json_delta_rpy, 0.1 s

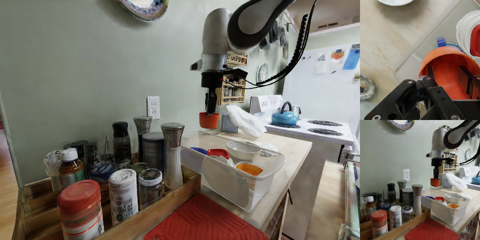R 459 263 186, 3 1 -100, -68 74 -2, 38. Camera 137 692 288, 73 -65 -20, -66 -75 1

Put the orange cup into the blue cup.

{"arm": {"position": {"x": 2.1, "y": 5.5, "z": -4.2}, "grip": 0.89}}
